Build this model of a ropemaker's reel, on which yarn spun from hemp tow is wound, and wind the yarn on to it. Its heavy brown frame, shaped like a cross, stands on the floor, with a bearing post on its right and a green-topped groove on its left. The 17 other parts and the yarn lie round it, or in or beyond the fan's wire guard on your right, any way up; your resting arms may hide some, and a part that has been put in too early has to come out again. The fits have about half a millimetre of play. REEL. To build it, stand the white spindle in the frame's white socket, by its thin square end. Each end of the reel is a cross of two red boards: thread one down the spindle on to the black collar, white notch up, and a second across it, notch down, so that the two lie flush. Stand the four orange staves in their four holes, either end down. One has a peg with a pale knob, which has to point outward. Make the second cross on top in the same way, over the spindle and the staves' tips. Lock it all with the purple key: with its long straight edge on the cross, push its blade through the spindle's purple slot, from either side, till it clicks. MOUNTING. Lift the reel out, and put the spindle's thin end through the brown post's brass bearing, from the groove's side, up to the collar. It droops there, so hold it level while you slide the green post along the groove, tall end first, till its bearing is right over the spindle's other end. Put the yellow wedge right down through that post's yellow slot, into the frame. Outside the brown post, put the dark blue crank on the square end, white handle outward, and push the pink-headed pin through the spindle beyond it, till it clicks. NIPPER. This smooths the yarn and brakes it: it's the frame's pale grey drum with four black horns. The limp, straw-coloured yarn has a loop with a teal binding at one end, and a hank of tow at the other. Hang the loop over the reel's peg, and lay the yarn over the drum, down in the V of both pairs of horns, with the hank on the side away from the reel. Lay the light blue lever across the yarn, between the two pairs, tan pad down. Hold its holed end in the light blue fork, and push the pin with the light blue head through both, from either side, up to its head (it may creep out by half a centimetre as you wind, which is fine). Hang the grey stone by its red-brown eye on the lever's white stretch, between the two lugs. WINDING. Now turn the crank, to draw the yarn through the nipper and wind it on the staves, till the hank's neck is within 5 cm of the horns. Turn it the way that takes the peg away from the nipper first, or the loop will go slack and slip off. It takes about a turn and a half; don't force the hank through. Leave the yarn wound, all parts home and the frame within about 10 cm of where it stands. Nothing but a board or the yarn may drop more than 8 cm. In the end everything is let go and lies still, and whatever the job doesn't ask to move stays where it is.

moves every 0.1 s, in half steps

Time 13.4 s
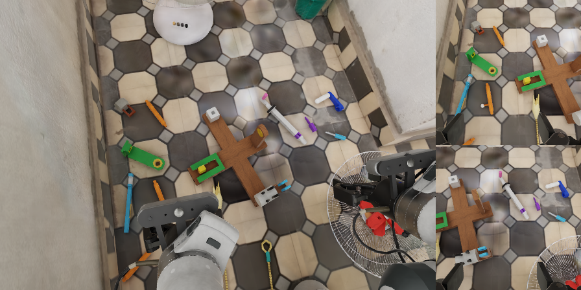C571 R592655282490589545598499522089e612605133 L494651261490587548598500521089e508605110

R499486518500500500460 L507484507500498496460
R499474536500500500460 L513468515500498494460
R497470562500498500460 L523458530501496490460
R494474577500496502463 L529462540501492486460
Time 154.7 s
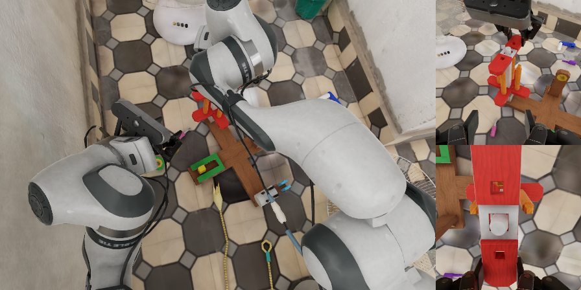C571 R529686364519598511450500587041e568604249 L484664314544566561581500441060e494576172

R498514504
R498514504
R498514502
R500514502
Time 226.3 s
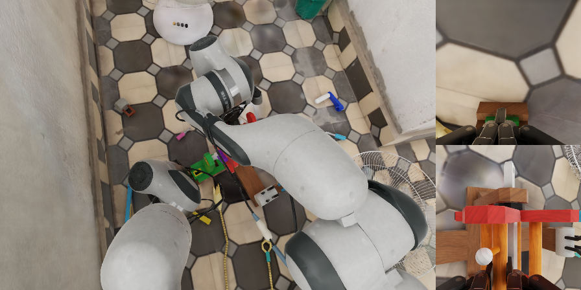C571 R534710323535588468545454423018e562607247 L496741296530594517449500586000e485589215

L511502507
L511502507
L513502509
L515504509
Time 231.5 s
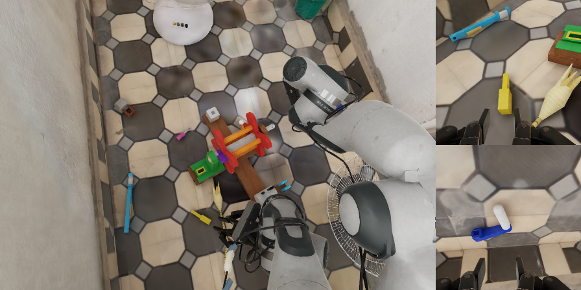C571 R620722378562574527468493594042e589610259 L519735256431569522548521585033e522586198

R509576509485468483500
R505574510485470483500
R503552510489478487500
R501534508493484493500
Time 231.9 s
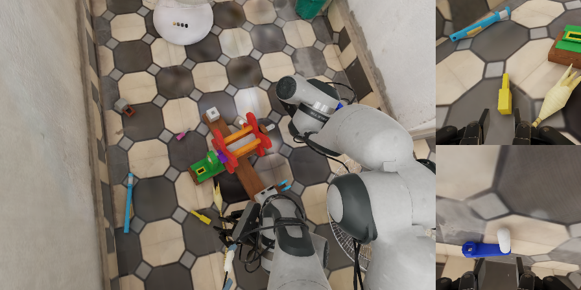C571 R622735378564570531451506587042e588617264 L519735256431569522548521585033e522586198

R500510506498492496500
R500504502
hold
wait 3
R515516511 L486516505
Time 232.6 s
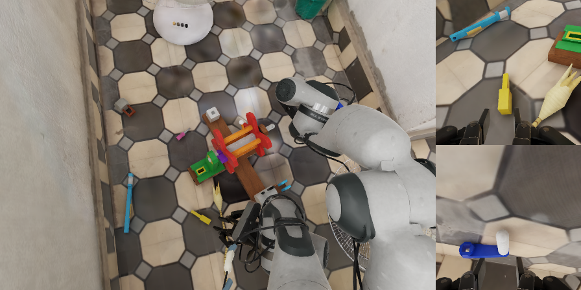C571 R622736379564570532449508586042e588618265 L519735256431569522548521585033e522586198

R532530520500502502500 L471532510
R544544527 L459548517502502498500
R544546527500500506500 L457552517
R532536522 L469538515
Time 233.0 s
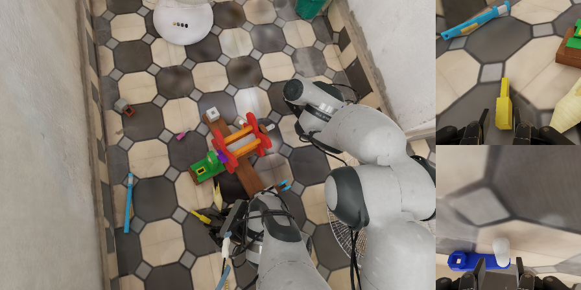C571 R631745383563571532450506586042e592626269 L511743259431569523549521585033e525589203

R521528516 L479528510
R507512507 L493512509
R500502502 L498506504
R498498500500500500460 L502504502500500498467
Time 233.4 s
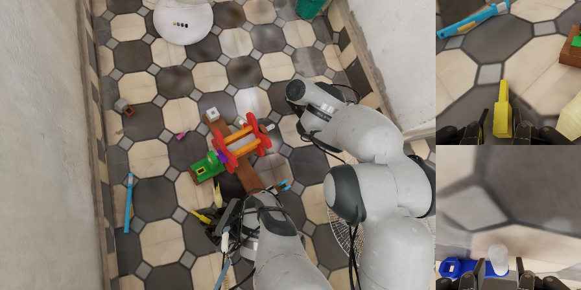C571 R632747385563571532449506586040e593629270 L509745260431569523549520585032e526591205

R500498500500500500460 L502504502500500498467
R500500500500500500461 L500502502500500500469
R500500500500500500471 L500502502500502500479
R500500500500500500480 L500502500500502500479
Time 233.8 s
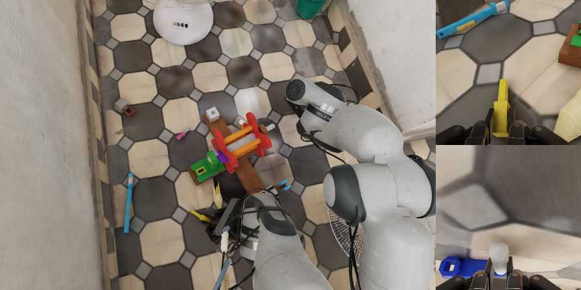C571 R632747385563571532449506586019e593629270 L509746260432569523549520585020e526591205

R500500500500500500481 L500502500500500500479
R500500498500500500481
hold
R500480500 L500482500
R500460500 L500462500
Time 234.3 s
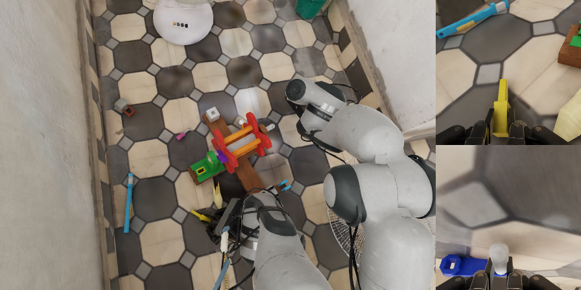C571 R632745385563571532449506586019e593627269 L509744260432569523549520585020e524590204

R500432498 L504434506500492494490
R500422494 L509424507499484490490
R495422488501504512490 L507424515497480484490
R493424485502506522490 L508430519496476480490
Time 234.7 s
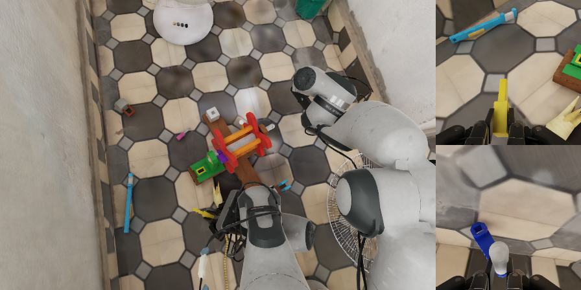C571 R632729384560573532451502587019e595616264 L511730263436576515540516590020e513582196

R490430473503506534490 L506432524498476476490
R485438465505510540490 L500430526498476476490
R478448454504510544490 L494434529500478474490
R476452450503510542490 L491436533502478472490
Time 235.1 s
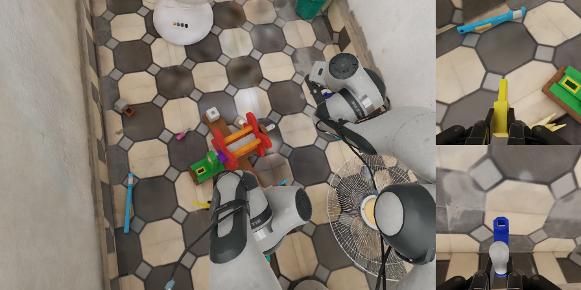C571 R629716377539586531460485591019e602603254 L511716270450587505525509596020e501578188

R471460442501512542490 L485442537504478470490
R469466438501512542490 L485448537503478468490
R465476437500512544490 L481458542503480466490
R466482432500512544490 L479462542503482466490
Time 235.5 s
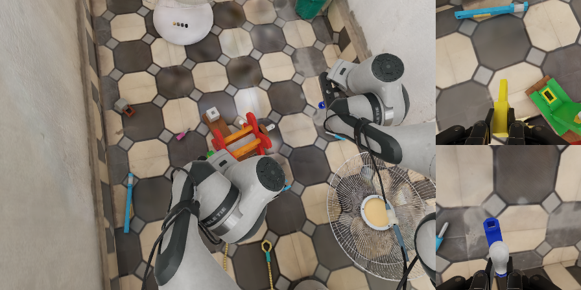C571 R622710365514595529477474594019e608593242 L507706279472596502510501599020e493577183

R466494430499512542490 L475470544503482464490
R464498431499512542490 L476476546505482461490
R464510433497512542490 L476492548507484459490
R465514435495512543490 L478504548507484457490
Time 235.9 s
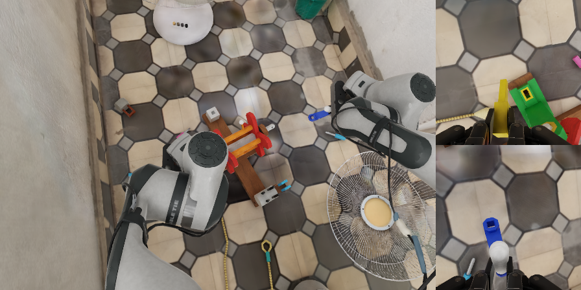C571 R616711350488595527496472596019e612588233 L501702288500600504495496600020e490577183

R467526438493512543490 L484520545505484457490
R467530442493512541490 L492528545505486457490
R474540450493512541490 L503538538506486455490
R472546454493512541490 L509542531508486451490
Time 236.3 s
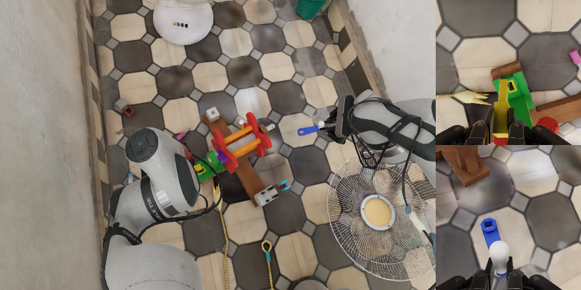C571 R609719338462589524514480597019e618588230 L499709296530595510481496598020e494579193

R477554464491512541490 L516546523508488449490
R481556467489512541490 L518546521510488449490
R484558479489510539490 L520540518508490453490
R489556485491508537490 L521536512509492459490
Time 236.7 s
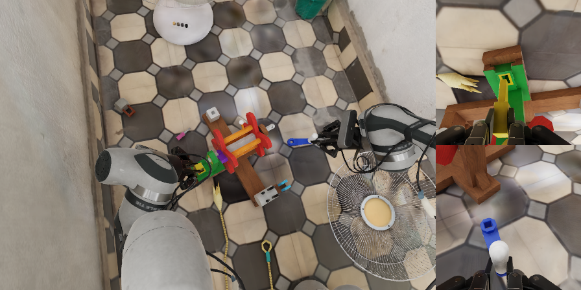C571 R606731331440577521527495596019e630595234 L502719299558579518471499596020e499585207

R491538493494504527490 L517520511506496469490e489522543
R494524498495502516490 L511512507504496480490e486516527
R496504504498502506490 L506498505503500490490
R496498504 L506496504
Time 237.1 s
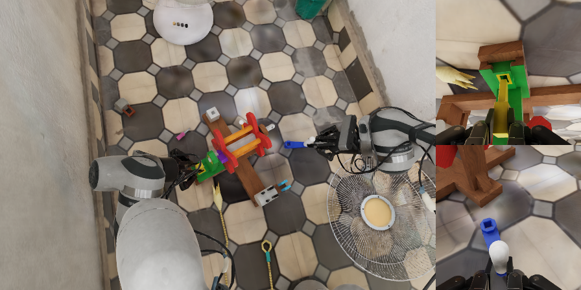C571 R605736330433571520530501595019e637601237 L503722300567571521469501595020e498588214

R500496502 L508496501
L506494502
L504496502
L504496502
L504496500
